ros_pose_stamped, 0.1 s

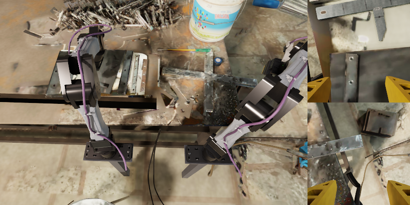R 297 -479 181, 44 -16 -88, -34 -94 0, 56. L 357 340 82, 9 44 -89, 99 -16 2, 62. Camera -197 25 803, 48 0 -88, 3 -100 1
right_pose: {position: {x: 0.2973, y: -0.4790, z: 0.1812}, orientation: {x: 0.956, y: -0.166, z: 0.239, w: 0.042}}
right_gripper: {position: 0.0559}
left_pose: {position: {x: 0.3574, y: 0.3404, z: 0.0824}, orientation: {x: -0.739, y: -0.633, z: -0.183, w: 0.140}}
left_gripper: {position: 0.0622}

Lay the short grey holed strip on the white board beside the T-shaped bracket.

right_pose: {position: {x: 0.2972, y: -0.4789, z: 0.1811}, orientation: {x: 0.956, y: -0.166, z: 0.238, w: 0.042}}
right_gripper: {position: 0.0565}
left_pose: {position: {x: 0.3384, y: 0.3220, z: 0.1005}, orientation: {x: -0.756, y: -0.618, z: -0.174, w: 0.131}}
left_gripper: {position: 0.0632}
